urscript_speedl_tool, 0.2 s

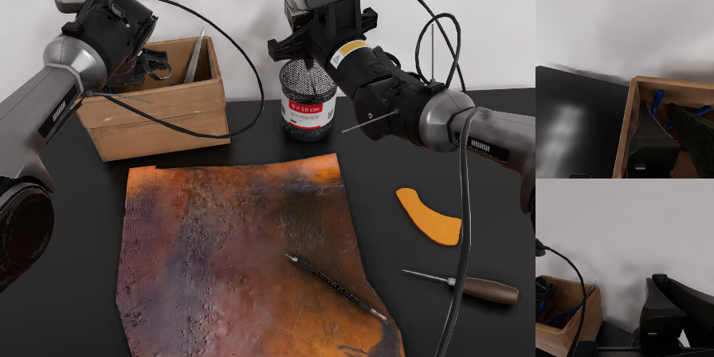R 34 382 586, -41 6 91, 91 -4 41, 19. L -237 467 549, -36 78 52, 92 20 33, 31. Camera 575, -1 79 61, 100 2 0

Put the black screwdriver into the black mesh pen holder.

speedl(in_tool([-0.106, -0.007, -0.004, 0.00, 0.00, 0.00]), a=5) # right
rq_move(255) # right
speedl(in_tool([0.000, 0.000, 0.000, 0.00, 0.00, 0.00]), a=5) # left
rq_move(174) # left
